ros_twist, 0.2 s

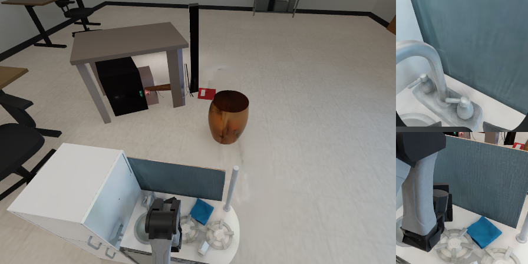R 401 103 46, 78 50 -37, 53 -85 -3, 62. Camera 38 -109 1031, 68 8 -73, 12 -99 0

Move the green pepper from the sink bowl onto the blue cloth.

twist: {linear: {x: -0.120, y: -0.024, z: 0.061}, angular: {x: 0.35, y: 0.42, z: -0.83}}
gripper: {position: 0.062}
